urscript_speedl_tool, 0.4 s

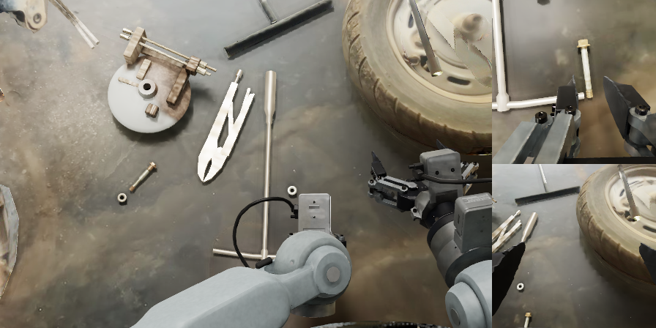R 227 962 306, -16 58 80, 98 3 18, 92. L 119 1181 214, 11 95 29, 99 -10 -5, 24. Camera 1234, 0 96 28, 100 0 0

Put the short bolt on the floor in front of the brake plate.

speedl(in_tool([0.000, 0.000, 0.000, 0.00, 0.00, 0.00]), a=5) # right
rq_move(0) # right
speedl(in_tool([-0.004, 0.008, 0.004, 0.00, 0.00, -0.01]), a=5) # left
rq_move(189) # left
